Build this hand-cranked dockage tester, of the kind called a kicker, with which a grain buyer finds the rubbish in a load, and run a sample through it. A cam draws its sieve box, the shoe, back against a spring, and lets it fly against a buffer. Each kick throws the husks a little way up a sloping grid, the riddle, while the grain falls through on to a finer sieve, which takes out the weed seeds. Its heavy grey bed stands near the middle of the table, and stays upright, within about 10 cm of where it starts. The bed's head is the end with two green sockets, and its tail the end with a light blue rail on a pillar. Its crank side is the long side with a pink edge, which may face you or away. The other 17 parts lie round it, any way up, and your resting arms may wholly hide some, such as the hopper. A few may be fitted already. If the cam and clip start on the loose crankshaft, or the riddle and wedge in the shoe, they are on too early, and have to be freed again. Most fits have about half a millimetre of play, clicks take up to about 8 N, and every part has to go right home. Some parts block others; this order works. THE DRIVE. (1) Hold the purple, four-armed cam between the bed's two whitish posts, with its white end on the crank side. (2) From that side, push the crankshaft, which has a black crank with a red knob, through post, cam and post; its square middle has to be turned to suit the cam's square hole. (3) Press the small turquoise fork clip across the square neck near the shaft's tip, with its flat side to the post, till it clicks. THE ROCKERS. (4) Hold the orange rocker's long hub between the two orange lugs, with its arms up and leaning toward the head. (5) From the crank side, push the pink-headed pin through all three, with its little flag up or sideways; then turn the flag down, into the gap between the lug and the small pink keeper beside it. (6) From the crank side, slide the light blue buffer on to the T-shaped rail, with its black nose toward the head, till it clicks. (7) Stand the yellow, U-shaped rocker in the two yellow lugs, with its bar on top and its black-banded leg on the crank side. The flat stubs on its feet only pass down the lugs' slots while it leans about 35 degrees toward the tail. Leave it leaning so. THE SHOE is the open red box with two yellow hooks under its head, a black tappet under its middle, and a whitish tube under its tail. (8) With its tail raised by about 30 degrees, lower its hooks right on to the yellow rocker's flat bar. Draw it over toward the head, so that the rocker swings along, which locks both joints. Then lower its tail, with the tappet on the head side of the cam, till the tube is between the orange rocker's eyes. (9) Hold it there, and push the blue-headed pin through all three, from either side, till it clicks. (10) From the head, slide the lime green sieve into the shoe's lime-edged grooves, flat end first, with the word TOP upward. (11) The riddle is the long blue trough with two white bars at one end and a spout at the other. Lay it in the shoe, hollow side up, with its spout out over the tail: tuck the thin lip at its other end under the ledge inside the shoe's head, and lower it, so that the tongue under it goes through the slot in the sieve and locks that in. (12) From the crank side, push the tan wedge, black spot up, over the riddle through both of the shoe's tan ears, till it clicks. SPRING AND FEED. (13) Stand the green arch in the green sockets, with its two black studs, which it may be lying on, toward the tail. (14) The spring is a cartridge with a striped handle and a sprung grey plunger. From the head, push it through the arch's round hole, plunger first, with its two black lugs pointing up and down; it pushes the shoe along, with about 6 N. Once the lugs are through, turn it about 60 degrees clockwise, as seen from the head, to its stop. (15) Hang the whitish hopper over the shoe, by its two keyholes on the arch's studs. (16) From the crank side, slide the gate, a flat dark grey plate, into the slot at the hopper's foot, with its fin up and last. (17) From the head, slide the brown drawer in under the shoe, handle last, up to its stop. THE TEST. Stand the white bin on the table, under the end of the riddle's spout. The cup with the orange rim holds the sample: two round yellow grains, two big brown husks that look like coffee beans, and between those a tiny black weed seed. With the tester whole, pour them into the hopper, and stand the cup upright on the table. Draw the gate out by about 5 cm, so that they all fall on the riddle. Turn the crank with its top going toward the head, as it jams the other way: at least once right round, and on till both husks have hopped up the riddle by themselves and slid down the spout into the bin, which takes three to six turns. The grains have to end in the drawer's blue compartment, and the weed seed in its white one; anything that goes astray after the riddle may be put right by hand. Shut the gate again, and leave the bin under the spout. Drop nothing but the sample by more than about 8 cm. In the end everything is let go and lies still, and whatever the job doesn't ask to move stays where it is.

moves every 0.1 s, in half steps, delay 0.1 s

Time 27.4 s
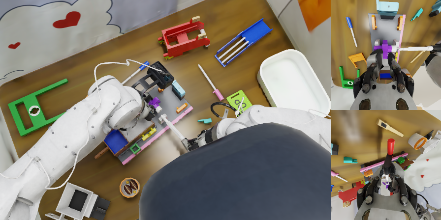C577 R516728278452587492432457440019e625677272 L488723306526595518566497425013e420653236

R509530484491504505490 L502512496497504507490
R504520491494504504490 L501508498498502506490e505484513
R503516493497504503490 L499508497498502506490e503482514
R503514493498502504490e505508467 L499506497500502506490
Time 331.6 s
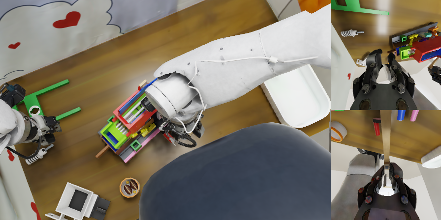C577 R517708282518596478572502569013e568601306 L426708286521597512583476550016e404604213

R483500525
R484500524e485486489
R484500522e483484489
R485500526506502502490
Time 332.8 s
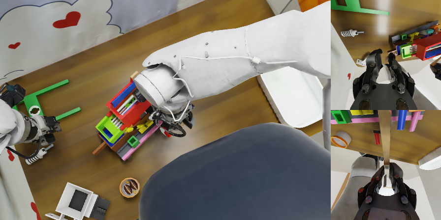C577 R512709288518596479572501569013e562599304 L426708286521597512583476550016e404604213

R482498523
R485498520
R485500520
R485500520
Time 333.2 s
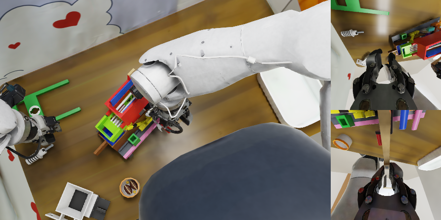C577 R510708290518596479572501569013e560599303 L426708286521597512583476550016e404604213

R483500519
R486500518
R485500520
R486500518
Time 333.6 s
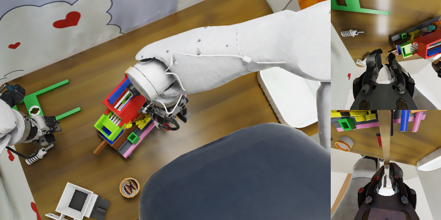C577 R508708292518596479572501569013e558600303 L426708286521597512583476550016e404604213

R486500518
R485500520
R489500517
R493500512
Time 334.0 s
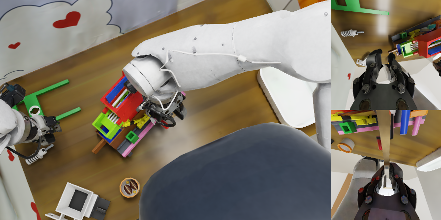C577 R506708294518596479572501569013e557600303 L426708286521597512583476550016e404604213

R496500509
R496500509
R496500509
R496500509
R496500509
R496500509
R496500509
R493500512
R492500514
R491500516
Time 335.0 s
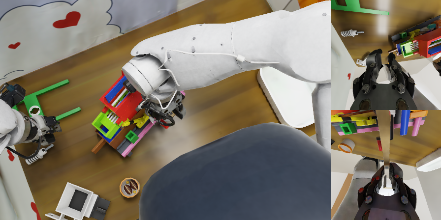C577 R506708295518596479572501569013e557601303 L426708286521597512583476550016e404604213

R491500516
R492502514
R495502511
R498500510
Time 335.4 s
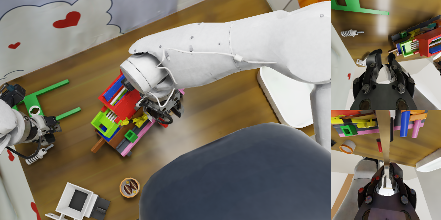C577 R504708296518596480572501569013e556601303 L426708286521597512583476550016e404604213

R496500509
R496500509
R496500509
R499500508
R498500510
R502500505
R506502500
R509500499500500500490
R507498499
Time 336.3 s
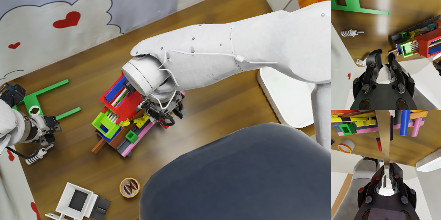C577 R506709294518596479572501569013e557601303 L426708286521597512583476550016e404604213

R507498499
R507498499500502500490
R506498500
R506498500501502498490
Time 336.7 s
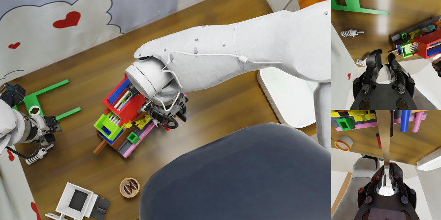C577 R508709292520595478572501569013e558600303 L426708286521597512583476550016e404604213

R506498500
R506498500501500498490
R506496500498500499490
R506496500
